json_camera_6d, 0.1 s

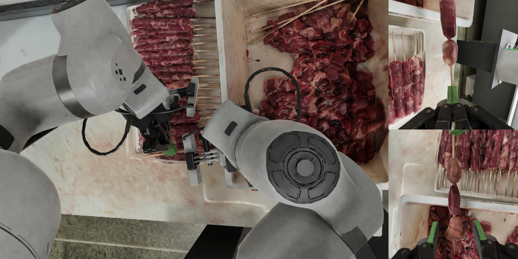R 90 25 654, -4 -3 100, -20 -98 -3, 54. L -52 42 695, 34 64 69, -6 74 -66, 2. Camera 859, -28 8 -96
{"right": {"position": [0.090, 0.025, 0.654], "rotation": [-0.978, 0.205, -0.031, -0.204, -0.978, -0.033], "gripper": 0.054}, "left": {"position": [-0.052, 0.042, 0.695], "rotation": [0.937, -0.188, -0.294, -0.059, 0.745, -0.665], "gripper": 0.002}}

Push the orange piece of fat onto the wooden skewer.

{"right": {"position": [0.089, 0.026, 0.657], "rotation": [-0.978, 0.204, -0.038, -0.203, -0.979, -0.025], "gripper": 0.054}, "left": {"position": [-0.052, 0.042, 0.695], "rotation": [0.937, -0.188, -0.295, -0.060, 0.745, -0.665], "gripper": 0.000}}
